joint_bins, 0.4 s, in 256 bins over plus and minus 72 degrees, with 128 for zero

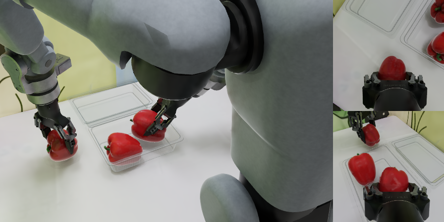R joints 6 64 -86 104 85 -20 25, 405 106 55, 32 56 -77, 87 -50 0, 76. L joints -49 -49 139 -95 -87 23 17, 428 337 50, 5 -7 -100, -82 -57 0, 68. Camera -358 402 761, 71 -33 -63, -42 -91 0

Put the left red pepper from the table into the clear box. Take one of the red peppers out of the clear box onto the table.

128 130 125 127 128 131 128 217 130 125 130 130 125 125 128 210
